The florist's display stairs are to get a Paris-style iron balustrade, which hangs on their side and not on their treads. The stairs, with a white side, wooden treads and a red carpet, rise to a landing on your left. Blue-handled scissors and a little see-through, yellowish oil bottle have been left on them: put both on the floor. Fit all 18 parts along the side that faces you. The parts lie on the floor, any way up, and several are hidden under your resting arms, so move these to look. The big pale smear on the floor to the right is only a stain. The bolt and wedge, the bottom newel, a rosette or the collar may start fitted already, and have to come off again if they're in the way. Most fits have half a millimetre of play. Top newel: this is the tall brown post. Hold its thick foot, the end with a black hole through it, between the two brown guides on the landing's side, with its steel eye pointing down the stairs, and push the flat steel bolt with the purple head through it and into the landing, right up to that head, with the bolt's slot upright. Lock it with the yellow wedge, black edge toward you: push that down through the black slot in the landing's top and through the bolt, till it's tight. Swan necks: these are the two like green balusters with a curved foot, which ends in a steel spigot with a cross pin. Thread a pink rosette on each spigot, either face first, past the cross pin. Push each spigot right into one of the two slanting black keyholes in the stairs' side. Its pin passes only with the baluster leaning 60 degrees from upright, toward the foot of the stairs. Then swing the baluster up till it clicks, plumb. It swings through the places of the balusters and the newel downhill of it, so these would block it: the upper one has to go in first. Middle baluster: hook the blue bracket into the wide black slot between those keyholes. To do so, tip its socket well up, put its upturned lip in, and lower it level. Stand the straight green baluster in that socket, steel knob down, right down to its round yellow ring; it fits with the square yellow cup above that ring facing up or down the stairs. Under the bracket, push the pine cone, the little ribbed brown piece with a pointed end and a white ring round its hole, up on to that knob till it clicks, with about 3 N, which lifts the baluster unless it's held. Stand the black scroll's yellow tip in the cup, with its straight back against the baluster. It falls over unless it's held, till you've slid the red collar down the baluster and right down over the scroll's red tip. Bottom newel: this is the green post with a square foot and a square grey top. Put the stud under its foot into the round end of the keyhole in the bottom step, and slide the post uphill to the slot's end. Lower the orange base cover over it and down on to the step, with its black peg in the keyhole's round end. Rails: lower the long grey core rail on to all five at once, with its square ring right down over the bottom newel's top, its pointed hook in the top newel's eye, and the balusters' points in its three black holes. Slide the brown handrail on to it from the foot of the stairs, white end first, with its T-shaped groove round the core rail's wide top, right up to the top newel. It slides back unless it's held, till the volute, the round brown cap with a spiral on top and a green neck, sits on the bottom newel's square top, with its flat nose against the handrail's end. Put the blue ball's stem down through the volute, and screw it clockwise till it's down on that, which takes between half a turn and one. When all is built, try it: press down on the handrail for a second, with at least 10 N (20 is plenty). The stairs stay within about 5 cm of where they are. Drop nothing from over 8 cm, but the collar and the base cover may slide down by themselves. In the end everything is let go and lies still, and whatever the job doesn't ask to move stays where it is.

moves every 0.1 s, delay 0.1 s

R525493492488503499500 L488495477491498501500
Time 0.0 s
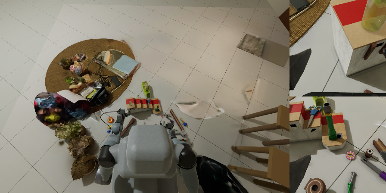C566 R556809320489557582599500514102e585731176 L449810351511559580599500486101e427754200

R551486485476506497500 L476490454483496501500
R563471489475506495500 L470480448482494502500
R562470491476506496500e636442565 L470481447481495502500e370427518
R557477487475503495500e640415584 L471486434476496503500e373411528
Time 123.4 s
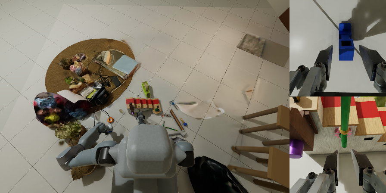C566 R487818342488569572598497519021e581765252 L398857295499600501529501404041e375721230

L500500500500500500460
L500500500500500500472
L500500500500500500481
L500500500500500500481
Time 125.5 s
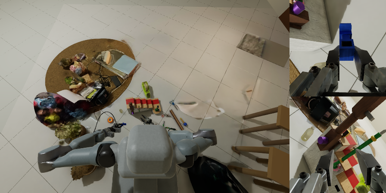C566 R492792322424520562524421556035e626728268 L450812310555568548496559420020e367694230

R507484487519478490500 L552461518521513486490
R506485490516481491500 L551462519520513486490
R503493494508490495500 L552463517520513486490
R502498501 L550462519521513487490
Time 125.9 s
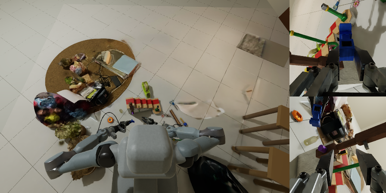C566 R495787318412519545501408540035e632717269 L473796316578539550496582442020e372708222

R499501498 L539471515516510490490
L528478513511507492490
L514489507505504496490
L503497504
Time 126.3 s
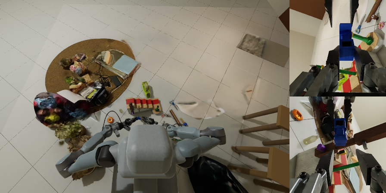C566 R495787318412519544501408540035e633717269 L486786319587521545500590457020e377721221

hold
hold
hold
R492502504
R484504508499500499500
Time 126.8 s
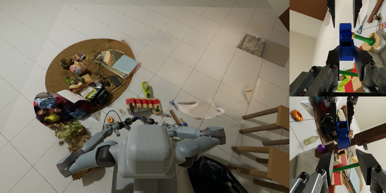C566 R494787317412519544501409540035e632717269 L486786320587521545500590457020e377722221

R481505511
R483503513
R488503510
R493502508
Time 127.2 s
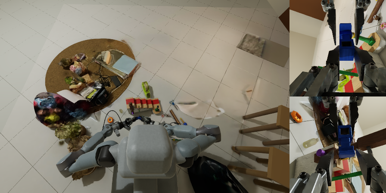C566 R486789321412519544501409541035e628722273 L486786320587521545500590457020e377722221

R498502506
R500501504
R501500503
R500499502
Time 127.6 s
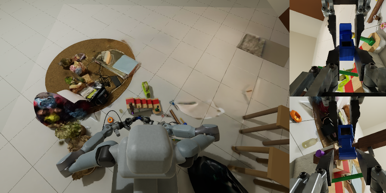C566 R485790322412520544500409541035e627723274 L486786320587521545500590457020e377722221

R500499502
R500499502
R500499502
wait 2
R500500500500500500464
R500500500500500500464
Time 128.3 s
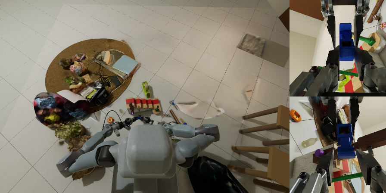C566 R485789322412520544500409541024e627723274 L486786320587521545500590457020e377722221

R500500500500500500476
R500500500500500500481
R500500500500500500481
R500500500500500500481
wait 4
L500500500500500500514
L500500500500500500513
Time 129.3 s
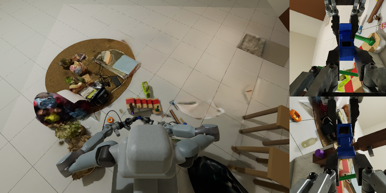C566 R485789322412520544500409541020e627723274 L486786320587521545500590457021e377722221

L500500500500500500511
hold
hold
hold
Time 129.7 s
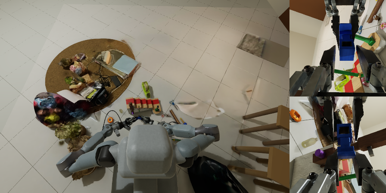C566 R485789322412520544500409541020e627723274 L486786320587521545500590457032e377720221

hold
L490498495
L481495490
L476496487
L477495486e484465510
L486498491e489477510
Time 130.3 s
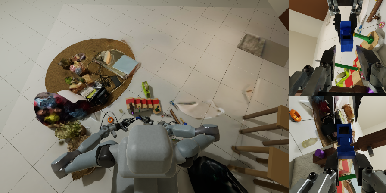C566 R485789322412520544500409541020e627723274 L477783316587520545501591458032e373713222

L496502496
L501502498
L500501499
hold
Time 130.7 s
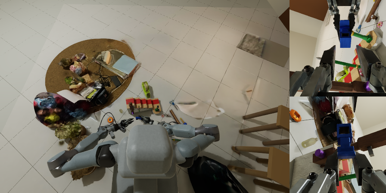C566 R485789322412520544500409541020e628721274 L476784315587521545500590457032e371708224

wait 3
R519519503509496487490
R537537506517492475490
R549546509518491470490
R548546508518490470490
R548545508519490471490
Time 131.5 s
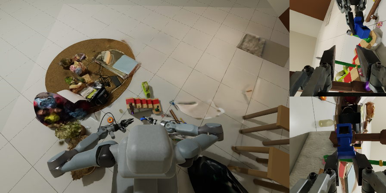C566 R502806324419543540459410513020e631716275 L476784314587521545500590457032e371708224

R548545508519491471490e505493497
R548546507518491470490e502497497
R548546507518491471490
R548545507518491471490
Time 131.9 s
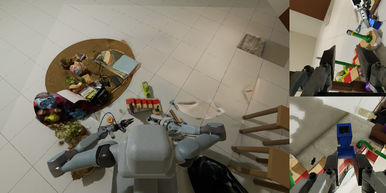C566 R522825328436563545425437482020e631713276 L476784314587521545500590457032e371708224

R547546506518491471490
R545545505518490471490
R547546505518490471490
R538539502513493477490e489519502
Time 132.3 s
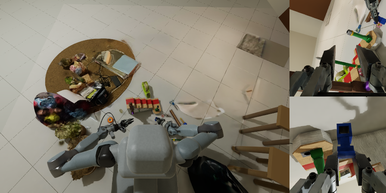C566 R541842332458571557411482457020e628717279 L476784314587521545500590457032e371708224

R530532500509495483490e491518498
R516528500505498491490
R507529500501500497490
R503522498
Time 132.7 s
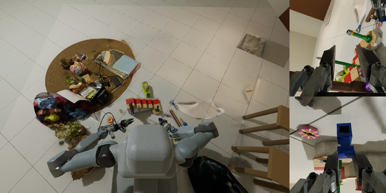C566 R548854332467572561412499453020e624724280 L476784314587521545500590457032e371708224

R504513500
R503506500
R501502500e501503495
R501502499e502502495
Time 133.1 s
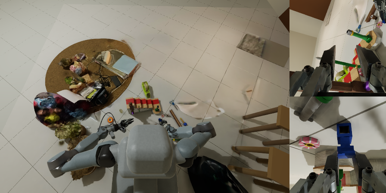C566 R548857333467572561412499453020e622726280 L476784314587521545500590457032e371708224

R503502498
R503502498
R503502498
R503502498
R503502498
R503502498
R503501499
R503501499
R502501499
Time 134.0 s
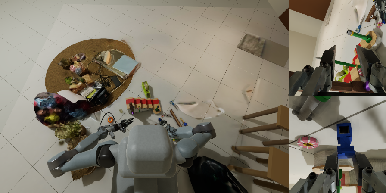C566 R548857333467572561412499453020e622727279 L476784314587521545500590457032e371708224

R501501499
R501501499
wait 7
R501501499500500499514
R501501499500500499513
R500500499500500500511
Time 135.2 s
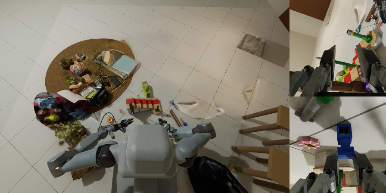C566 R550858332468573561412500453029e622727279 L476784314587521545500590457032e371708224

R496497503
R496497503
R497498503
R497498502
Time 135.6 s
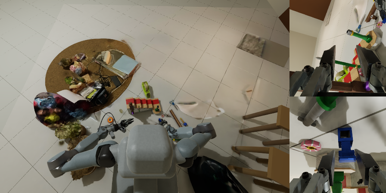C566 R550858332468573561412500453032e623726278 L476784314587521545500590457032e371708224

R500491496
R504484489
R508482484
R507483482
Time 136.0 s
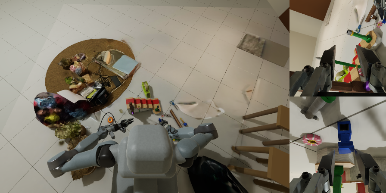C566 R551852329468572561412500453032e625724277 L476784314587521545500590457032e371708224

R503490489
R501497495e504498493
Re502500495
hold
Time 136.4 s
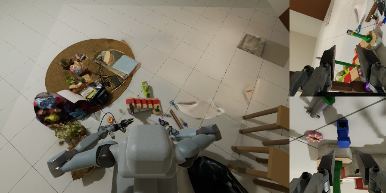C566 R552850327467572561412500453032e628721275 L476784314587521545500590457032e371708224

hold
hold
R501496497494509512513
R502492496488518522513
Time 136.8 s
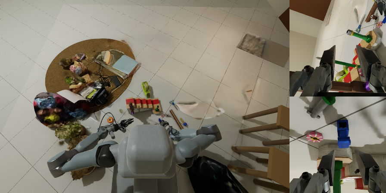C566 R551850326466572561410495456034e629721273 L476784314587521545500590457032e371708224

R504489499488521524508
R500487499488522525500e511496475
R501489497487522525500e511497472
R503489497487521524500
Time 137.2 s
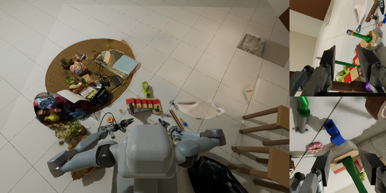C566 R552845324458569559413452494044e633718265 L476784314587521545500590457032e371708224

R503489498487521524500
R502489498487521524500
R501490497488521524500
R502492497488522525500e503501481
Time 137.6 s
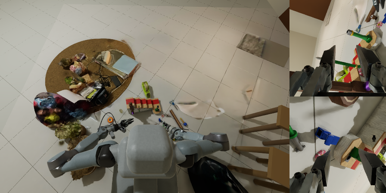C566 R552840323452564561440426531044e636717257 L476784314587521545500590457032e371708224

R503497496487522525500e501504482
R506500498487521524500
R505504498487521523500
R504508498487521524500
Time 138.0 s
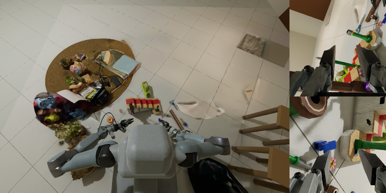C566 R552839322450557565485420559044e635719251 L476784314587521545500590457032e371708224

R501512496487521525500
R504516496487522524500
R504518496487521524500
R503518496486521524500
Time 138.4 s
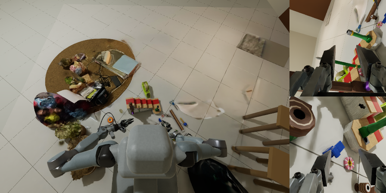C566 R552844320450551570535437570044e632725248 L476784314587521545500590457032e371708224

R505518497486521523500
R503518496487521524500e488520484
R503519496487521524500e486521482
R503519496487522524500
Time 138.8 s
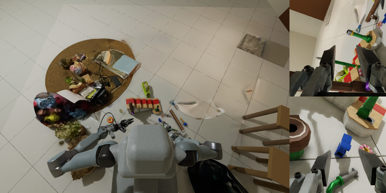C566 R553850319456548576574472561044e628732243 L476784314587521545500590457032e371708224

R503515497489518520500
R501513496490515517500
R502508499495508509500
R499503499e497504493
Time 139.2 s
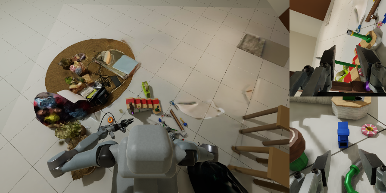C566 R554854319461548578589499545044e624737240 L476784314587521545500590457032e371708224

Re499501494
hold
hold
hold
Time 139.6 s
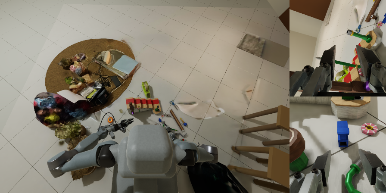C566 R554855319461548579589499545044e624738239 L476784314587521545500590457032e371708224

hold
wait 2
R495505511501500500496
R489510521
R488512528
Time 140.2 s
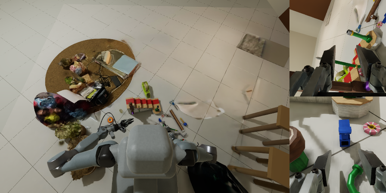C566 R551857322460548578589499546041e621741239 L476784314587521545500590457032e371708224

R491513527e482518502
R495510519e485514497
R499506511
R502504504
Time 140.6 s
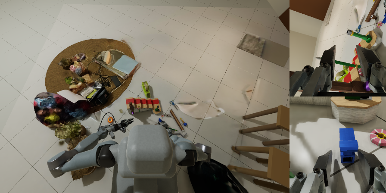C566 R548861330460547579589498546041e616746240 L476784314587521545500590457032e371708224

hold
R500499502
hold
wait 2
R500499501500501501460
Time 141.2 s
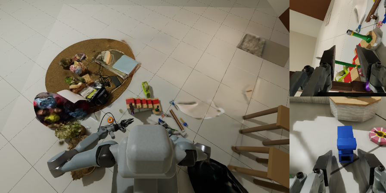C566 R548861330461547579589498546041e615747241 L476784314587521545500590457032e371708224

R500499501500501501460
R499500500500500500472
R500500499500500500481
R500500499500500500481
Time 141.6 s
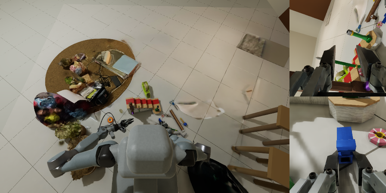C566 R548861330461547579589499545020e617745241 L476784314587521545500590457032e371710225

R500500499500500500481
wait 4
R498481499500498501490 L514504503487501497500
R497463499500497501490 L527507506474503495500
R486450496500485505490 L535503507471504493500
R471445492500473509490 L534504508472504493500
R473445495501470509490e523470511 L534506508472504494500
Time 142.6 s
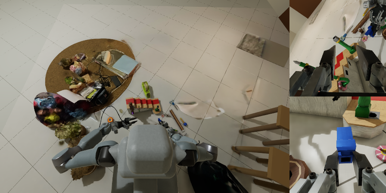C566 R542844326441545568577505563020e625736242 L489788316591530530505563423032e374719231

R472446495501469509490e515478512 L532507510471503494500
R473447495500470509490 L532506509471503494500
R475446497501470509490 L531508509471503495500
R474447496501469509490 L531508510471503494500
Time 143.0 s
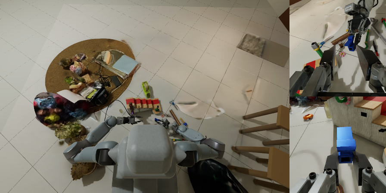C566 R529821321411534532538514591020e631728250 L502791319594532511504522403032e382733241

R476449496500469509490 L531509510470503494500
R481461500501477507490 L525510509475503496500
R486473502501485505490e490509516 L520508508480502496500
R495489499500493502490e494506506 L509506505489500498500
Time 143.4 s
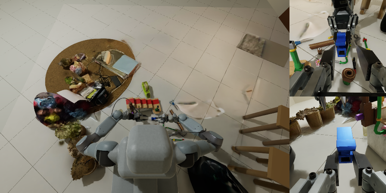C566 R520804317403524498502516599020e629728259 L514794321597526496500484401032e391744251

R499497504 L502504503
R502501502
R502501502
R502500502
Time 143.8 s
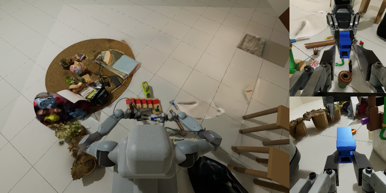C566 R520803318403523497501515599020e628730260 L515795322597526496501482402032e394746254

R502500502
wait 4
L508503499501501501500
L517505499501501502500
L522504498
L521504498
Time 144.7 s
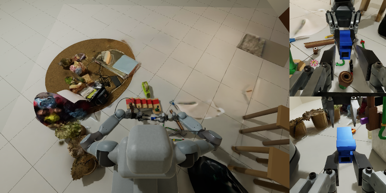C566 R520803318403523497501515599020e628729260 L520797322596527496500482402032e396748255

L515503499
L510503500
L504502500
hold
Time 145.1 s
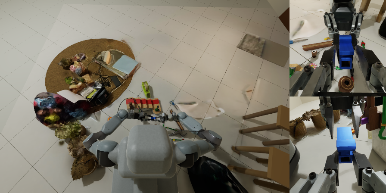C566 R520803318403523497501515599020e628729260 L525798322596527495500483402032e399750256

hold
hold
L500500500500500500468
L500500500500500500468
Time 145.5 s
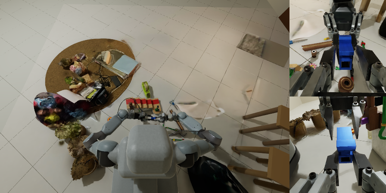C566 R520803318403523497501515599020e628729260 L525798322596527495500483402020e399750256

L500500500500500500480
L500500500500500500481
L500500500500500500481
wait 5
R500500500500500500514
R500500500500500500513
R500500500500500500511
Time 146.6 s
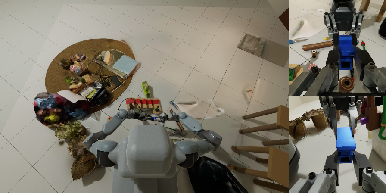C566 R520803318403523497501515599029e628729260 L525798321596527495500483402020e399750256

hold
hold
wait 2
R511497501
R522495501
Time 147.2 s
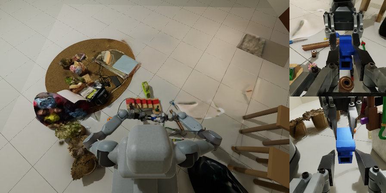C566 R521803318403523497501515599032e629728260 L525798321596527495500483402020e399750256

R528495502
R527494502
R515497501
R505500501
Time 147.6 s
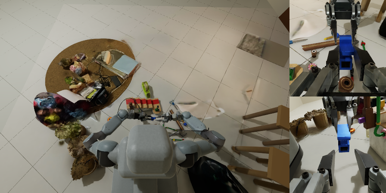C566 R531801319403523498501515599032e631725259 L525798321596527495500483402020e399750256

R499500499
R498500499
R498499499
R498499498
R498500498
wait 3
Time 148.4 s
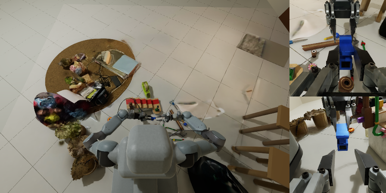C566 R531801319403523498501515599032e630727258 L525798321596527495500483402020e400751254

hold
R492497500490506509500 L491496504490493490490
R484493500479513519500 L482492508480486480490
R483498498475515521500 L475501508475483479490
R485499499476515520500 L476500508475483478490
R485498500477515520500 L477498508476484478490
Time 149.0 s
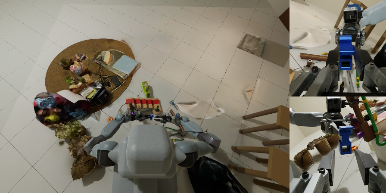C566 R524796320401494515511547587032e625735254 L517793326599496514510450414020e403753245

R484497499476515521500 L477498508476484478490
R483497499476515521500 L477498508476484478490
R483496499476515521500 L477498507476484478490
R484496499479513518500 L482498505481487482490
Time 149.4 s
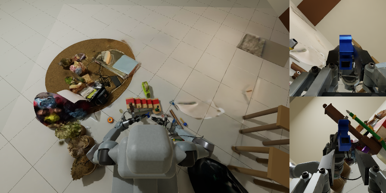C566 R517793322413474543508577563032e618744245 L507790330587474542505420440020e408757233

R486496498483511516500 L488499502486491487490
R493497500491506509500e489509483 L494499501493496494490
R497499499498501502500e496504491
R503500504
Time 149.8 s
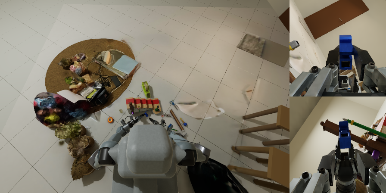C566 R514792321422469554501586550032e613748238 L504790331580471552500413451020e412757226

R502500502
hold
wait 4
R494497507499499499500
R488494513
